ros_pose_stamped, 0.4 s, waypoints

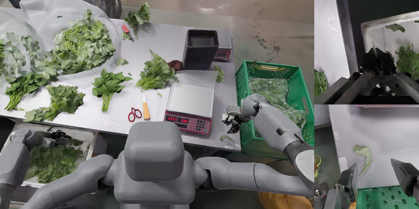R 279 -420 116, 0 3 -100, 100 -9 -1, 50. L 224 520 54, 33 -23 -92, -89 25 -38, 3. Camera -86 -6 1095, 47 1 -88, 2 -100 0
right_pose: {position: {x: 0.2788, y: -0.4202, z: 0.1161}, orientation: {x: -0.738, y: -0.674, z: -0.009, w: 0.013}}
right_gripper: {position: 0.0498}
left_pose: {position: {x: 0.2242, y: 0.5203, z: 0.0540}, orientation: {x: -0.582, y: 0.788, z: -0.193, w: 0.065}}
left_gripper: {position: 0.0035}

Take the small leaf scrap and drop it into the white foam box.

right_pose: {position: {x: 0.2577, y: -0.4475, z: 0.0749}, orientation: {x: -0.739, y: -0.674, z: -0.001, w: 0.004}}
right_gripper: {position: 0.0504}
left_pose: {position: {x: 0.1986, y: 0.5891, z: -0.0454}, orientation: {x: -0.611, y: 0.785, z: -0.074, w: 0.067}}
left_gripper: {position: 0.0008}
